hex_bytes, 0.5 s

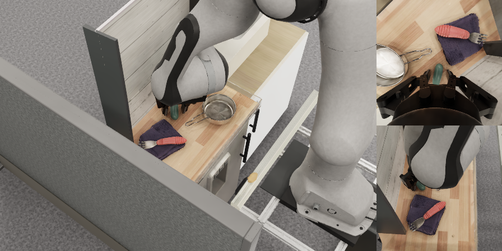R -40 1086 812, -16 99 1, -96 -15 -25, 45. Camera 1109, 0 82 57, 100 0 0

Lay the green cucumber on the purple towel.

7F87FB8017F77F2801FEF
